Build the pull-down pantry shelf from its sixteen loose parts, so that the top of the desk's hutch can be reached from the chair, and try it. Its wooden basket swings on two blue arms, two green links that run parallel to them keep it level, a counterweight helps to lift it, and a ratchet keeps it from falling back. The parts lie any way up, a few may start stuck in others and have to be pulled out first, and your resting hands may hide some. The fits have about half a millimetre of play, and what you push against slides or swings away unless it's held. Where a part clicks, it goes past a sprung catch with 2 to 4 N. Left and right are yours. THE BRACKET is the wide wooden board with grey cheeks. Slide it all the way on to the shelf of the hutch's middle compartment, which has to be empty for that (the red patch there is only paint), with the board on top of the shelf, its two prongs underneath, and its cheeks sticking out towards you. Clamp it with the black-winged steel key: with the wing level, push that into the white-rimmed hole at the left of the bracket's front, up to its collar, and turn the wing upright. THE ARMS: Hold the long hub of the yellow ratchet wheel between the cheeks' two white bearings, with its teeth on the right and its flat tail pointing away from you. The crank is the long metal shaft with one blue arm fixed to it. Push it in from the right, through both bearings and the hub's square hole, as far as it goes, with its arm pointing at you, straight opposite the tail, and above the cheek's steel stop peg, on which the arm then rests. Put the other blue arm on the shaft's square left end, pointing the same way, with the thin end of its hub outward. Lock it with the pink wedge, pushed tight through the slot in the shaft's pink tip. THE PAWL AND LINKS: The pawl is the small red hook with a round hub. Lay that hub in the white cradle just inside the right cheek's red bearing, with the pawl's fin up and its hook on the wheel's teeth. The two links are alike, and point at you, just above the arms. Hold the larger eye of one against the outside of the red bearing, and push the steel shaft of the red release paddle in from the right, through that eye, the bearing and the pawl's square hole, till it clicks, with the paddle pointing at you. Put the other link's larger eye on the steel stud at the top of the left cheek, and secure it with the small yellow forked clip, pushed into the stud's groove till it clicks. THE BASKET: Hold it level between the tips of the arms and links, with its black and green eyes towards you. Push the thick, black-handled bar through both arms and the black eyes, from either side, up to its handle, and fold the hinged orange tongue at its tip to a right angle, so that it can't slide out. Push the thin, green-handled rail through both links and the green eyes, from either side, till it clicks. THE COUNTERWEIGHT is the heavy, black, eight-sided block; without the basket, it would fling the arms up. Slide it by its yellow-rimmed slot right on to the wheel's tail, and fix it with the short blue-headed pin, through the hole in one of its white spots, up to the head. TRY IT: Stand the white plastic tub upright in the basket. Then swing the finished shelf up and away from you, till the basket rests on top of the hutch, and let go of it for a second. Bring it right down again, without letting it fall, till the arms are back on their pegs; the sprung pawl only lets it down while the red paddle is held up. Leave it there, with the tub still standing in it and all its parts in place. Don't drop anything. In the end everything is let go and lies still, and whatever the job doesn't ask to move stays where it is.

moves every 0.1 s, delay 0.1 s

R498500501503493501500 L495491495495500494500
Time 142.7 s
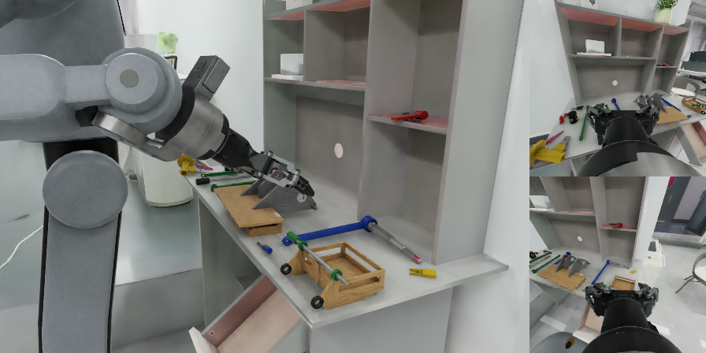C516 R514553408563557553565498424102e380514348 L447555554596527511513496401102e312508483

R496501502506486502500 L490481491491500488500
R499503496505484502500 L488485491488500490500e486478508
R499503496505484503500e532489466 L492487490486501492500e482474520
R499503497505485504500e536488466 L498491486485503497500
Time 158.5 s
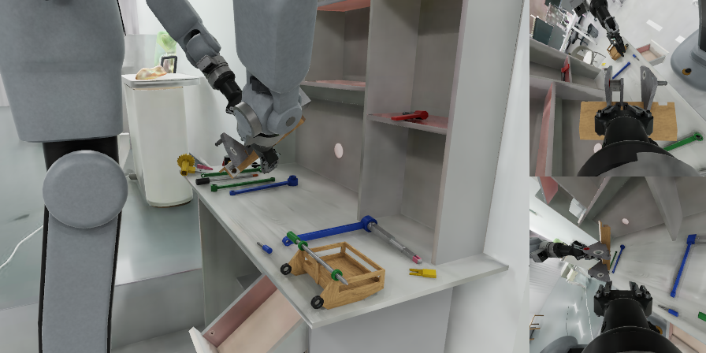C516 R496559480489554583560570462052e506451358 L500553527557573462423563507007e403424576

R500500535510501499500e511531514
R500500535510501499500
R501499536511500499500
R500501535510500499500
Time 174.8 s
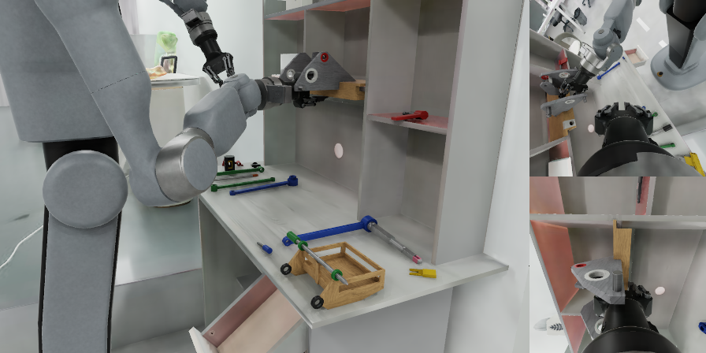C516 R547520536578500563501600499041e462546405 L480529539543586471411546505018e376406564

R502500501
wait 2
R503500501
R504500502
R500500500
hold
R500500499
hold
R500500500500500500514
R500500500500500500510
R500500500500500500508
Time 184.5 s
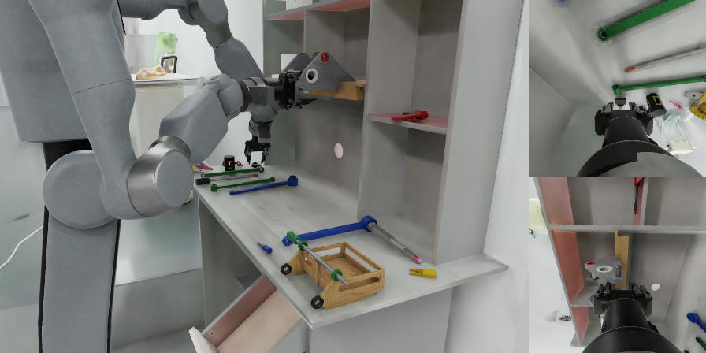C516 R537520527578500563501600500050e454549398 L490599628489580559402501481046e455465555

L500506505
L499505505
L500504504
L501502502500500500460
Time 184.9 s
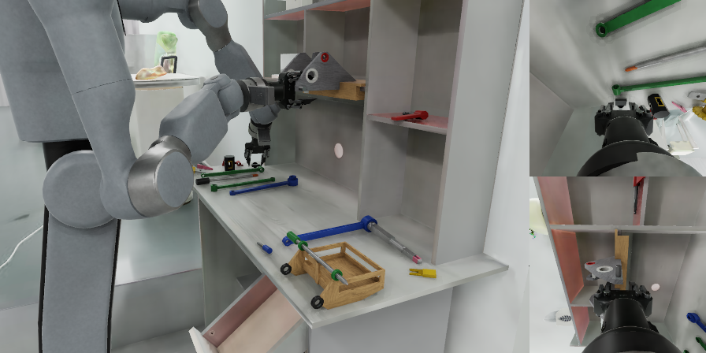C516 R537520527578500563501600500050e454549398 L489601629489580559402501481046e454467555

L501500501500500500460
L501499500500500500466
L501499500500500500467
L501499500500500500467
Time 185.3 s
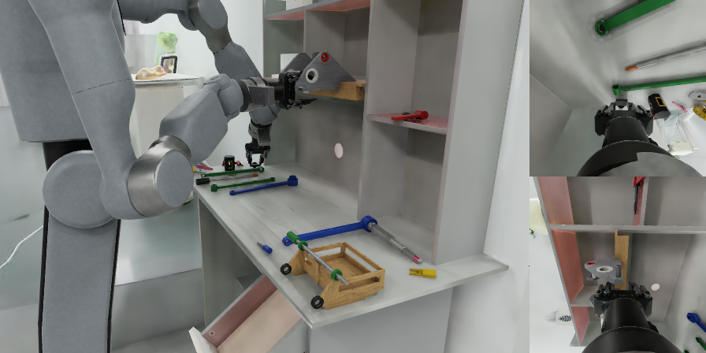C516 R537520527578500563501600500050e454549398 L489602630489580558402500480034e454468555

L501499500500501500467
hold
hold
hold
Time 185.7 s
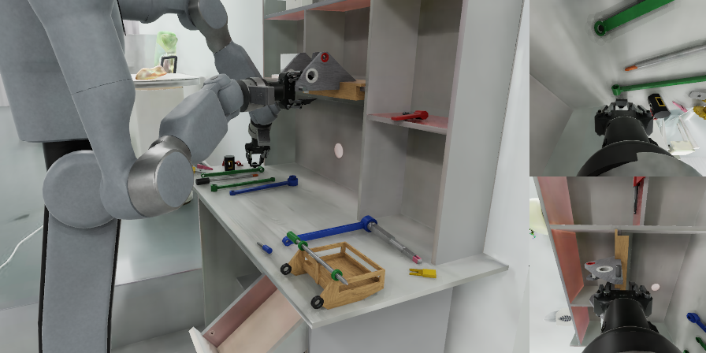C516 R537520527578500563501600500050e454549396 L489602629489580558402500481034e454466555

hold
R481487500500494497500 L501487500
R462473500501488495500 L501474501
R454464495502486494500 L502467500
R456462490502486493500 L499468497
R461462482502486493500 L500468486500504501490
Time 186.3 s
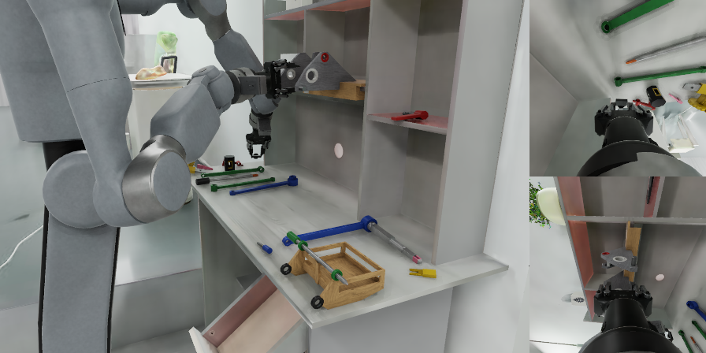C516 R521509526565493576509600501050e455547385 L491590629490580559402501482034e453455555

R464461476502486494500 L503466479500507501490
R472459469503487494500 L506467466499511502490e492457496
R476458465503488493500e500484454 L507466460499513502490e490456494
R483459462503489493500e498481454 L506468454498514501490
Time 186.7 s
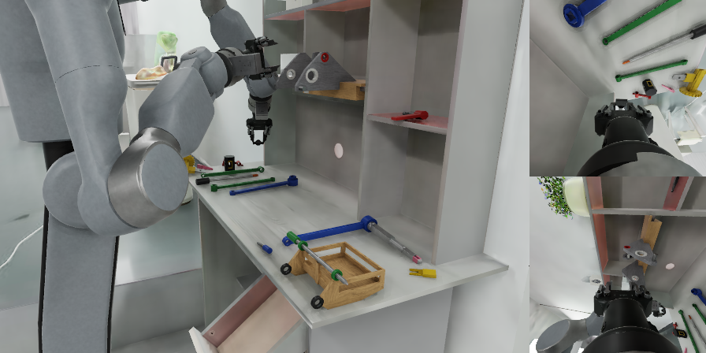C516 R509496517549488586515599506050e458542370 L494576621496580560400499494034e451441553

R487458461505489494500 L507467454499516501490
R497457474508490494500 L505468454500517501490
R504458488510491494500 L504469455500518500490e481462493
R514472501510497497500 L501475461500517500490e479470499
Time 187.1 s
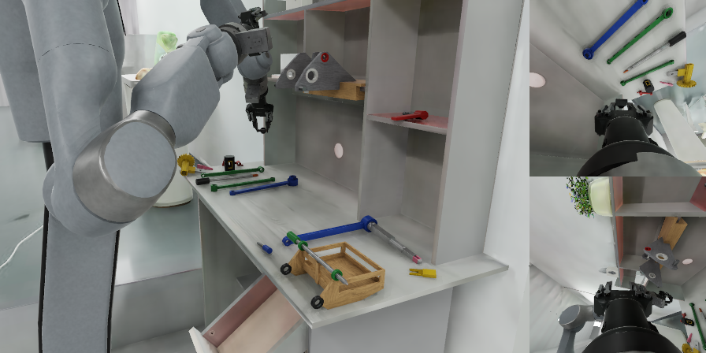C516 R505479505533476591520596518050e458536357 L499562603511580559402499518034e447423548

R520486509510503501500e498517528 L500480465499514500490
R516493512509503502500e494518531 L500484472500512500490
R519505507508505504500 L502482472500513499490
R526516502508508506500 L502482470500514499490e482482500
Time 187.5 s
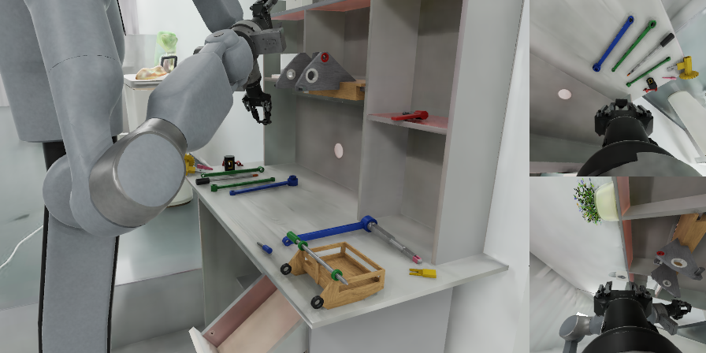C516 R513473507536462585520592532050e457541365 L501552588525580555409501541034e439412546

R522520501506506506500 L501485476501512500490e483487504
R521522498504506505500 L500487477500510499490
R524523494504507505500 L502485476501511498490
R526527493504507505500 L503484475501512498490
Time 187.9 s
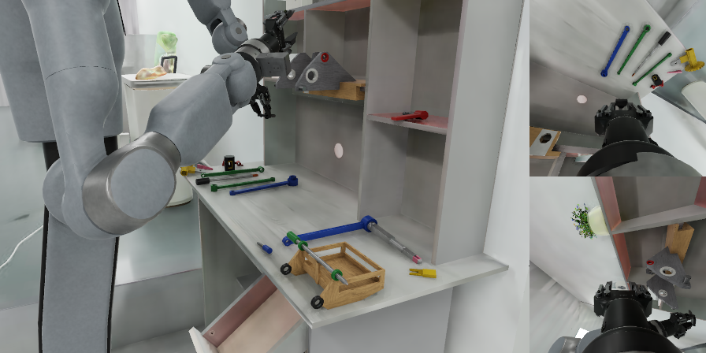C516 R522481506547459578517591538050e452544370 L503545579536578551417501556034e433406546

R516517495502505503500 L501491484500507500490e489494503
R517516495501505504500e488505507 L501490485501507500490e488495506
R522518492502506504500e487506509 L504486479501511498490
R527524490502507505500 L504483473501512498490
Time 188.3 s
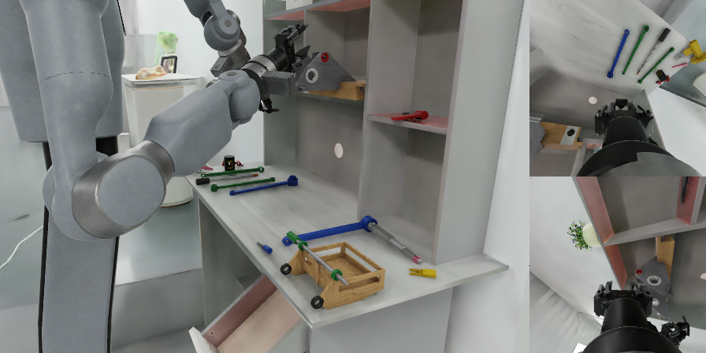C516 R531489503555460573514591539050e448546373 L504540571544577546427502568034e429403545

R517516494501504503500 L501491484500507499490
R517514494501504503500 L503491483501508499490e489496504
R523518491502506504500 L504486479502510498490e486494504
R528523489501507505500 L505482473501512498490
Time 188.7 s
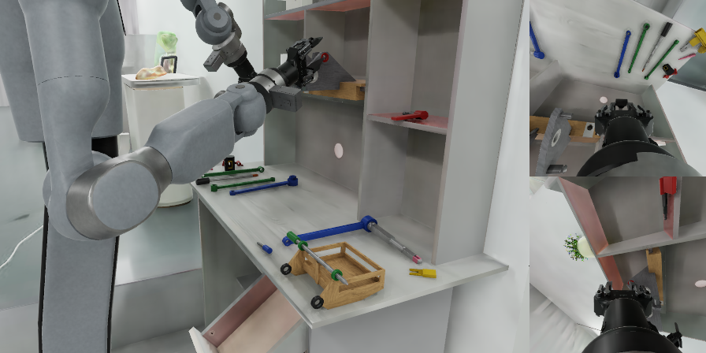C516 R539496500563461568512591540050e445547375 L506534563552575541436502577034e424399544

R517515494500505504500 L503489484500507499490
R506504497 L504488483501508499490
Re505498497 L506484476502511498490
Re507497495 L506483475502511498490e486495503
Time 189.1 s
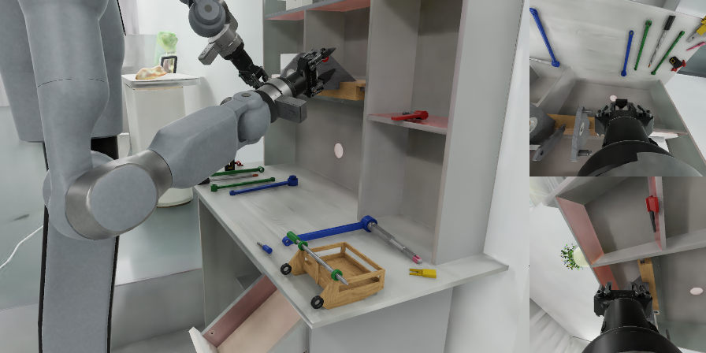C516 R544501498567464565511591540050e445548376 L508529556558573536446502584034e420396543

R499497501 L509488481501509499490e489500508
R499497501 L511490488500506498490
R499497501 L512490492501505498490
R499497501 L507494496501503499490
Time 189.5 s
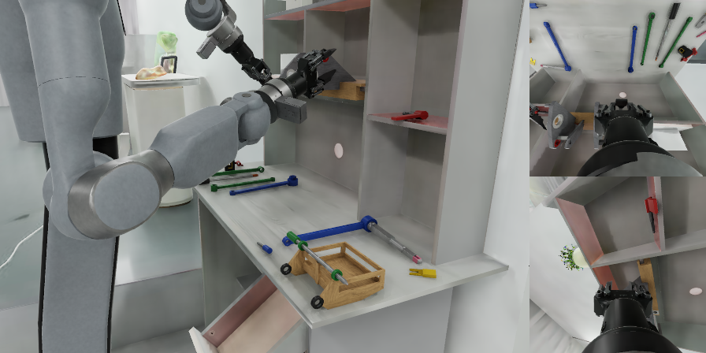C516 R544501498567464565511591539050e446547375 L512525548563572530457501590034e416395544

R499498500 L508497500
L509498502e501505507
Re506498496 L509499502e501505508
Re506498496 L508499503
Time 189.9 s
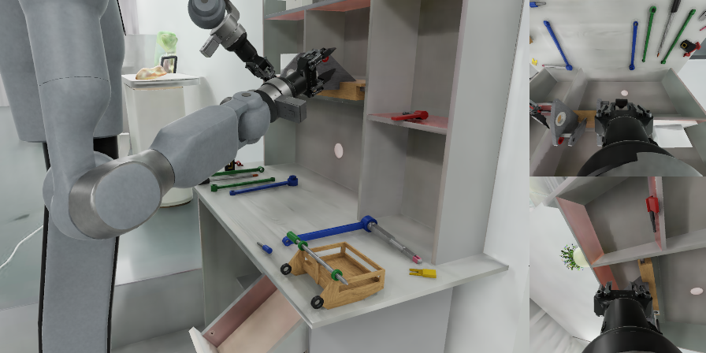C516 R544501498567464565511591540050e446547375 L515523548564571529459501591034e417395545

L507499503
L508499502
L508500501
L506499501
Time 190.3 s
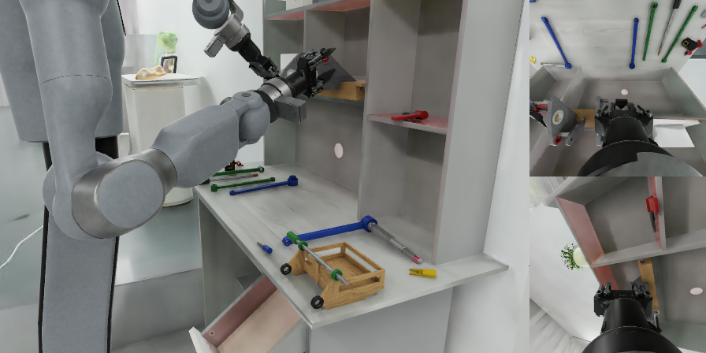C516 R544500498567464565511591540050e447547374 L517523549564571529459500591034e417396545

L503499501
hold
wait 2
L503500499499500499490
L504500499498499498490
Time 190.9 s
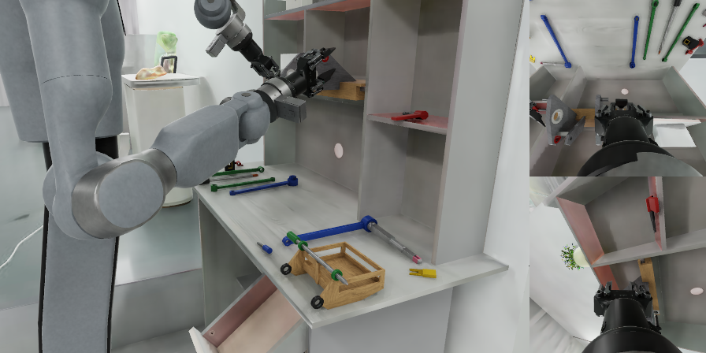C516 R544500498567464565511591540050e447547374 L518523549564571529459501591034e418397545

L504500500
L504500501
L506500502
L507500502
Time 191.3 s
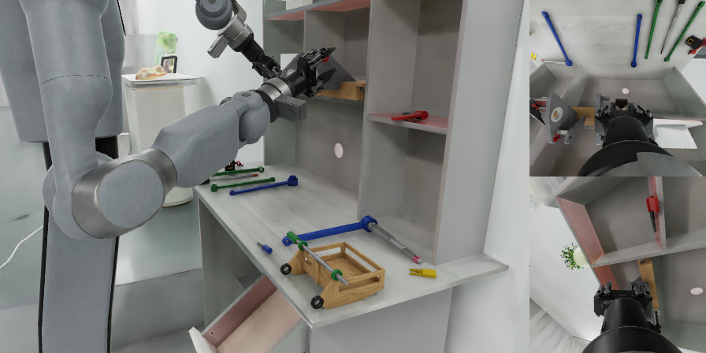C516 R544500498567464565511591540050e447547374 L520523550565570528458503591034e418397546

L506499502
L506499502
L507500502
L506500502
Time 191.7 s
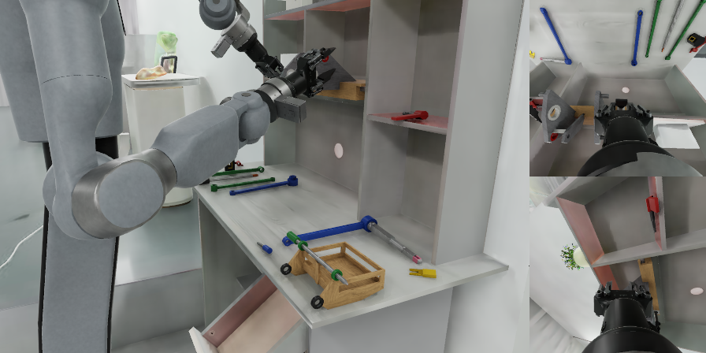C516 R544500498567464565511591540050e447547374 L522523551565570528458503591034e419398546

L506500502
L507500502
L506499502
L506499502e501504505
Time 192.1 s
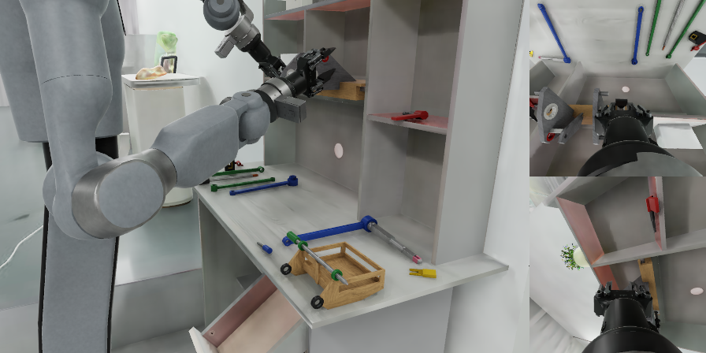C516 R544500498567464565511591540050e447547374 L524523552565570528458503591034e420399547

L507500502e501505505
L507500502
L507499502
L507499502
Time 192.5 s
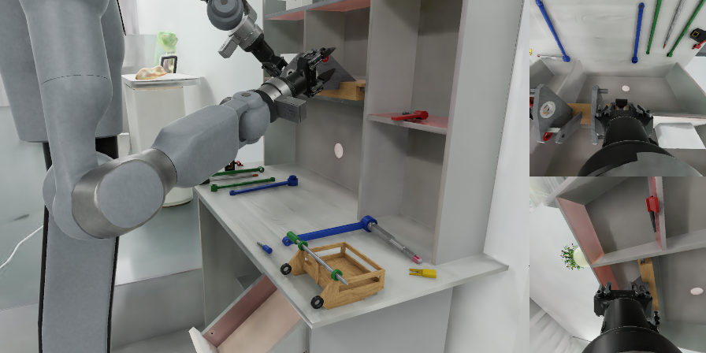C516 R544500498567464565511591540050e447547374 L526523553565570528458503591034e421400548

L506500502
L506500502
L507500502
L506500501
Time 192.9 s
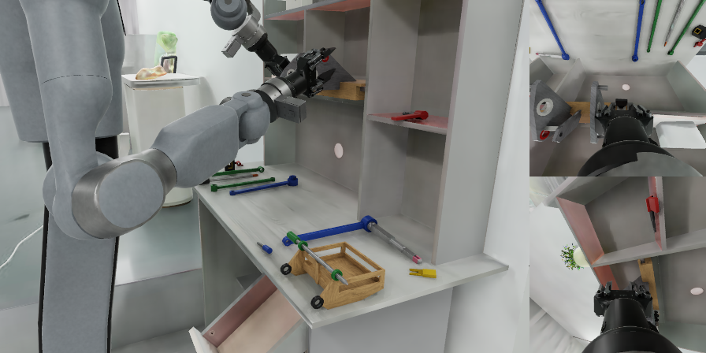C516 R544500498567464565511591540050e447547374 L529523554565570528458503591034e422400548

L505500501
L505500501
L505500501
L505500501
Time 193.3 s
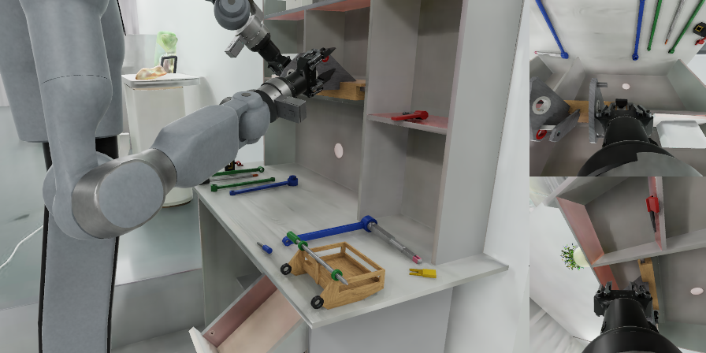C516 R544500498567464565511591540050e447547374 L531523555565570528458503591034e423401548

L503500500
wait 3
L502500500
L503500501
L503500500
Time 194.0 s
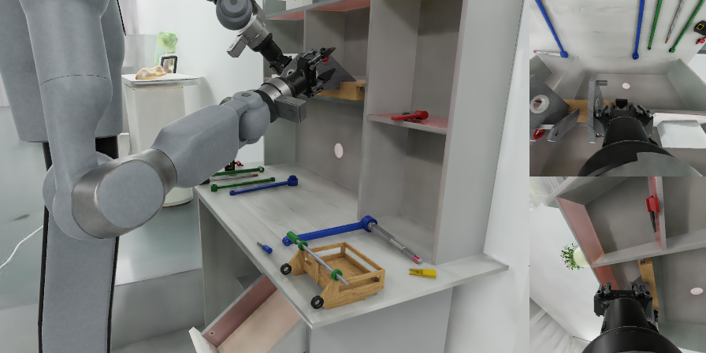C516 R544500498567464565511591540050e447547374 L532523555565570528458503591034e424401548

L502500500
hold
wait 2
L499500499494501498490
L497499498489501495490
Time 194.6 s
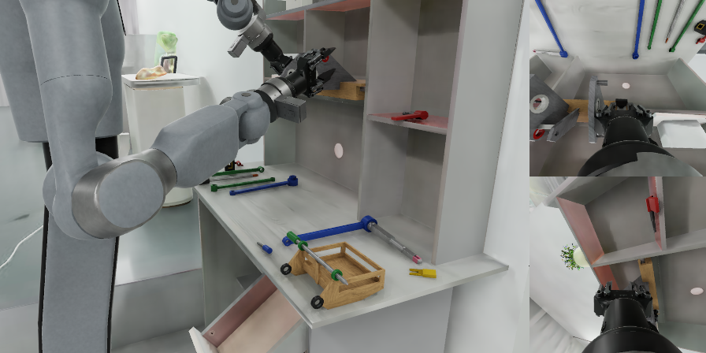C516 R544500498567464565511591540050e447547374 L532523555566571526458506591034e421403551

L498499498485501493490
L498500498484501493490
L498499499484500493490
L499499499483500493490
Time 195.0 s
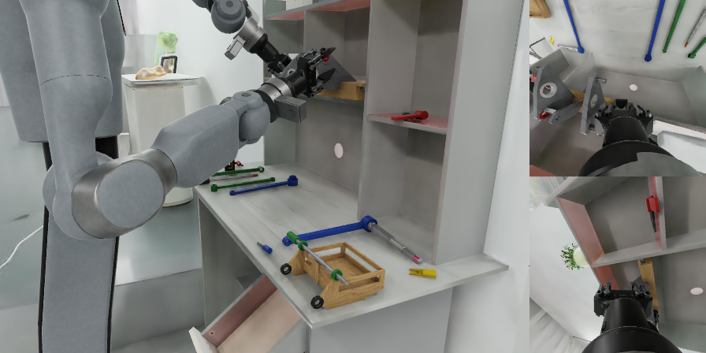C516 R544500498567464565511591540050e447547374 L532523555573567510461531587034e412408562

L499499499483500493490
L500499499483500493490
L500499499483500493490e476528526
L500499499483500493490e477530524
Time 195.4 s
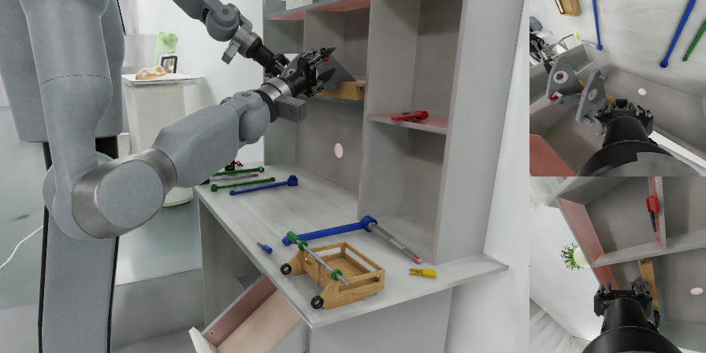C516 R544500498567464565511591540050e447547374 L532523554580559493465555576034e402418572

L500499499484500492490
L500499500484500492490
L500498500483500493490
L500498500483500493490
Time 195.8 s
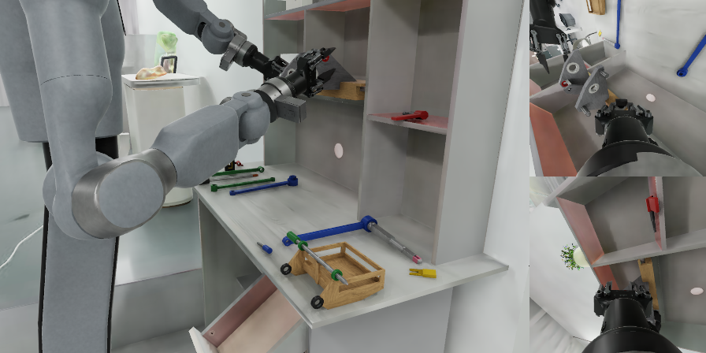C516 R544500498567464565511591540050e447547374 L532523554586548481472573562034e396428579

L501498500483500493490
L501498500483500493490
L501498500484500492490
L500498500484500492490
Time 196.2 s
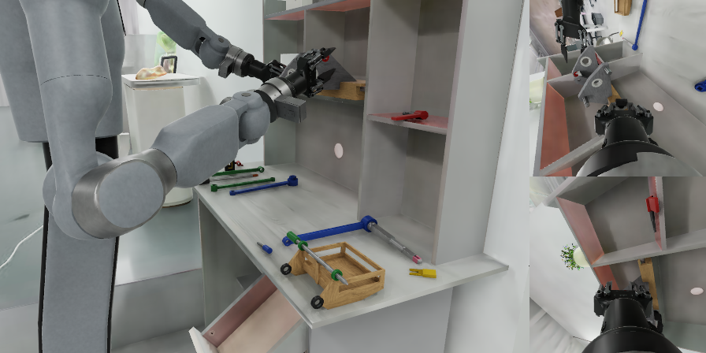C516 R544500498567464565511591540050e447547374 L532523554590533471481589541034e393438583

L500498500483500493490
L501498501483500493490
L501498501483500493490
L501499501484500493490
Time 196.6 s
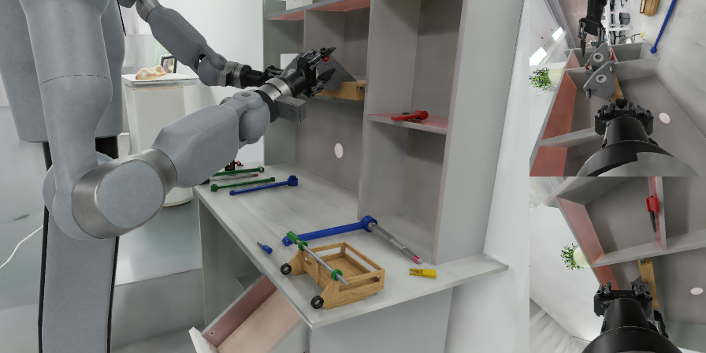C516 R544500498567464565511591540050e447547374 L532522553593513464492599514034e395448585

L501499501484500492490
L501498501484500492490e511523502
L501499501491500496490e504514501
hold
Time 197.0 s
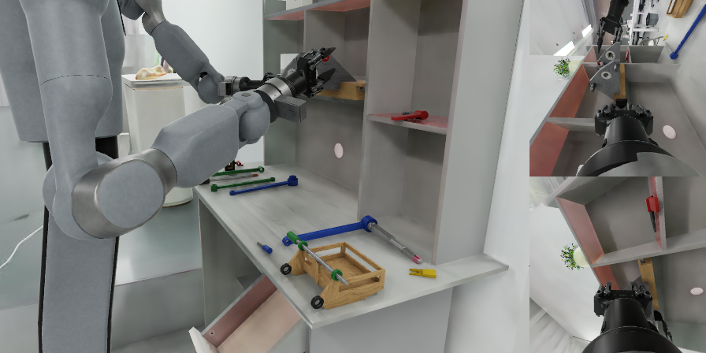C516 R544500498567464565511591540050e447547374 L532522553593497463501600495034e399455586

hold
hold
L501499501500500500514
L501499501500500500510
L501499501500500500508
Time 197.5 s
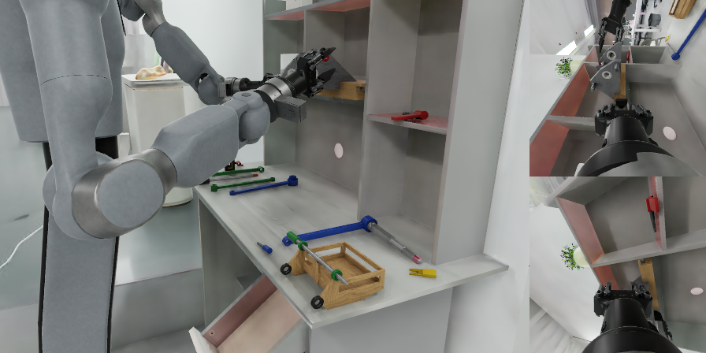C516 R544500498567464565511591540050e447547374 L532522554593496463502600494042e399456586

hold
hold
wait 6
R499512498493500498471 L491501503
R498524495485501496471 L482501506
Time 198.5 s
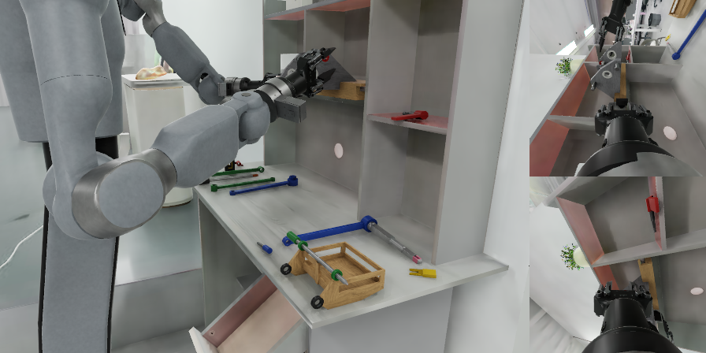C516 R544501498567464566512592538046e448546373 L532522554593496463502600494042e398456586

R498531492481501496480 L478501509
R496531492482501496495 L479500507
R496531491482502496500e499490479 L480499507
R496532492481501496500 L479500508
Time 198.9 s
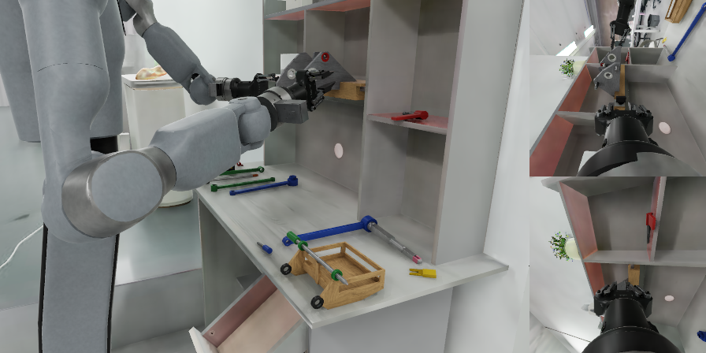C516 R543512496566478572519597513022e450542363 L523522557593497463501600495043e390456587

R497531491482501496500 L488499505
R498531491482502496500 L497499501
R497532492482501497500 L500498498
R497531492482501496500 L500498498
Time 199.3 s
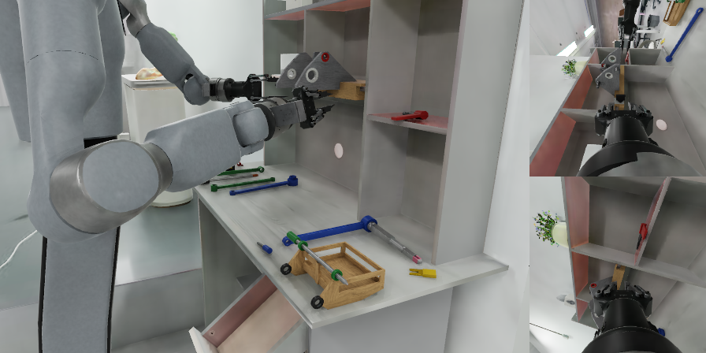C516 R542527492567495574525595483022e452537355 L519523559593497463501600494043e386456587

R497530491482501496500e500494490
R498530492482501496500e499495493
R499530490482502496500
R498532491482501496500
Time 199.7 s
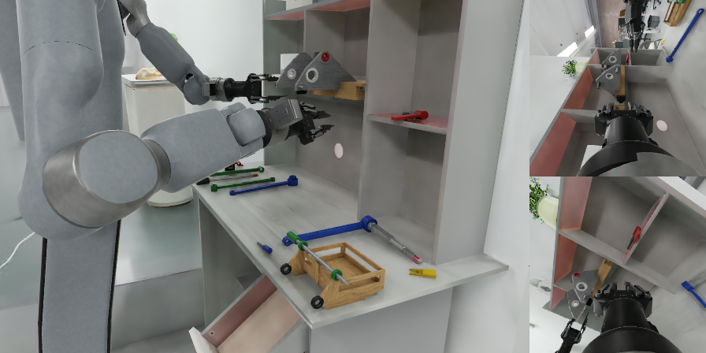C516 R542540488569511571531585457022e453534351 L519522558593496463502600494043e386456587

R498531492482501496500
R499532490482501496500
R499533490482501497500
R500535489481502497500e499502503
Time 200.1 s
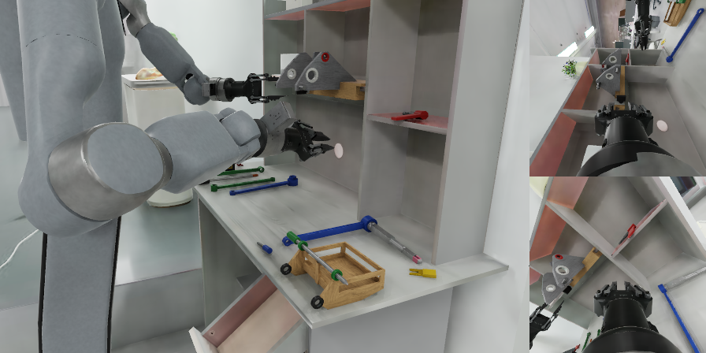C516 R541551484571523566534571439022e455532349 L519522558593496463502600494043e386456587

R500535490482501496500e497505505
R499537490483501497500
R499526493489501499500
R499523494490501498500
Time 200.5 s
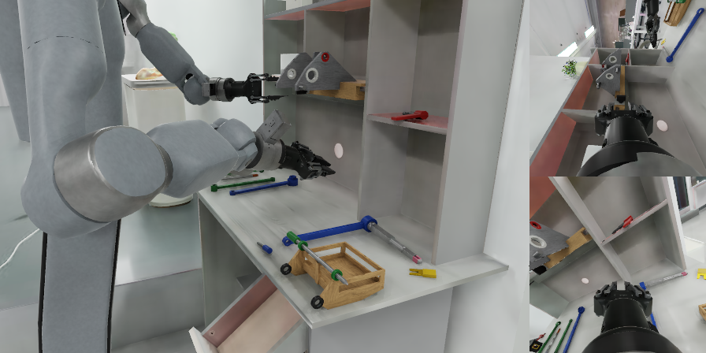C516 R541565480574534558537552423022e455533351 L519522558593496463502600494043e386456587

R501529490486501496500
R498527493489501498500
R499526493489501498500
R500531491486501497500
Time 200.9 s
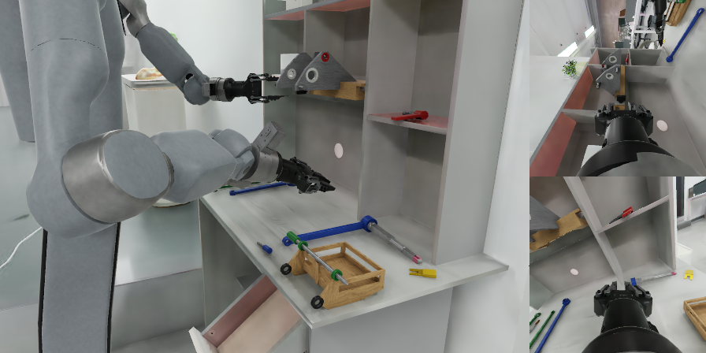C516 R542575476577540550537534414022e455534353 L519522558593496463502600494043e386456587

R500527492489501498500e495507508
R500526493490501499500e493508509
R501527491489501498500
R501526491490501498500
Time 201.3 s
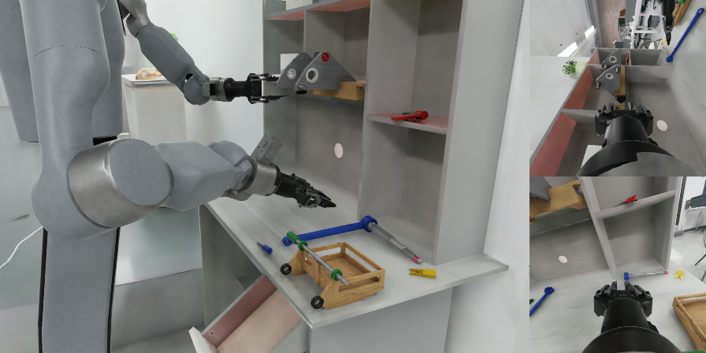C516 R542586473579545542537518409022e455537356 L519522558593496463502600494043e386456587

R500519495493501499500
R504514498496501500500
R506512500497500500500
R507510500497500499500
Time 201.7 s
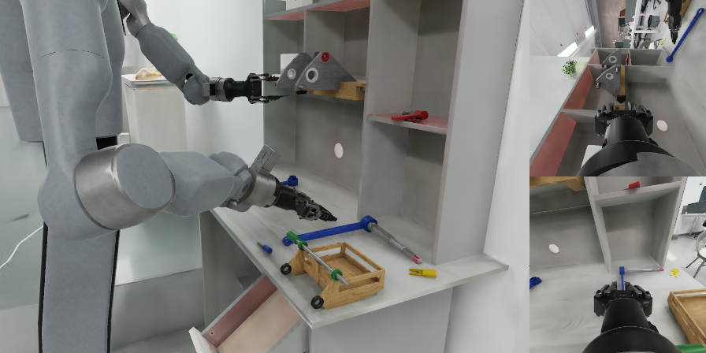C516 R543592472580547538537511408022e455538358 L519522558593496463502600494043e386456587

R505508501
R504508501498500500500
R504507500
R504506501498500500500
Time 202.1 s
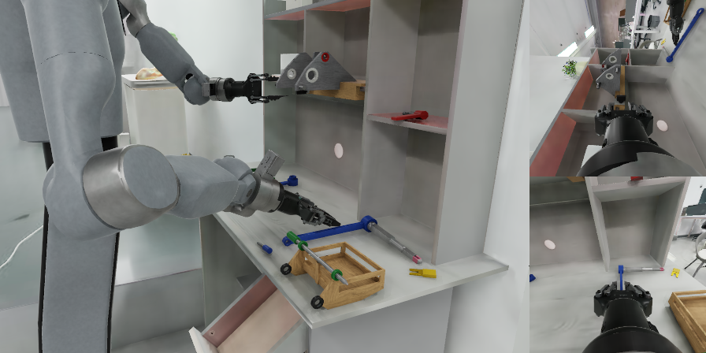C516 R545595472580547536537509407022e456539360 L519522558593496463502600494043e386456587

R503506501
R503505501498500499500e497504506
R502504500e496503504
R500503499
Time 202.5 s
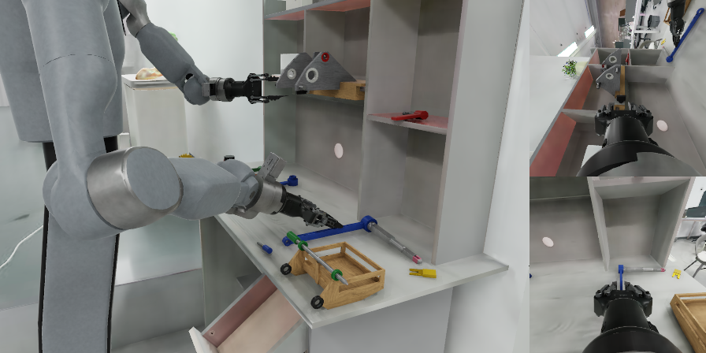C516 R546596472581547536537507407022e456539361 L519522558593496463502600494043e386456587

R500502498
R500502498
R500502499
R500502499
R500501499
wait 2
R506505502
R511509504500501501500
R512507503
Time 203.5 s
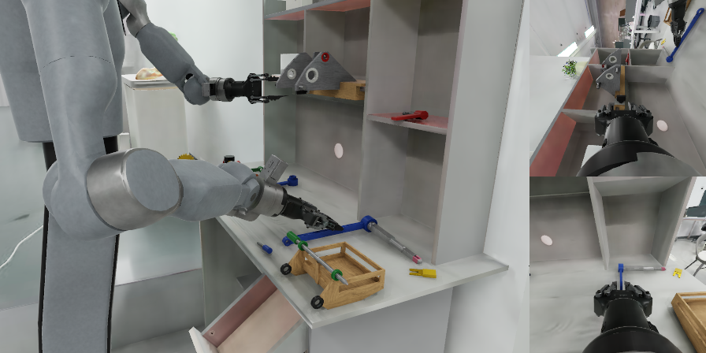C516 R548599473580548535537507407022e456540363 L519522558593496463502600494043e386456587

R511504503
R510504503
R509503503
R506502502
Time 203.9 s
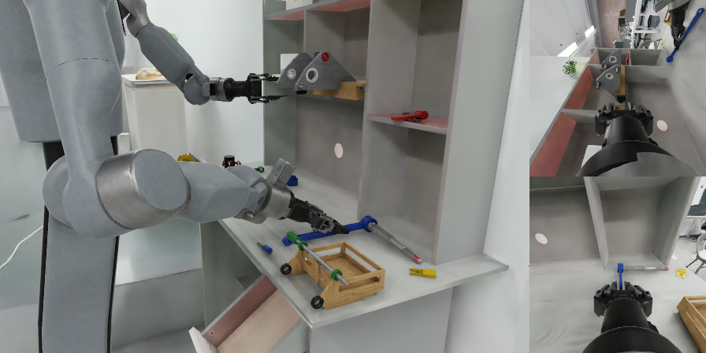C516 R551601474580548535536506407022e457541366 L519522558593496463502600494043e386456587

R506502502
R507502503
R507501503
R507501502
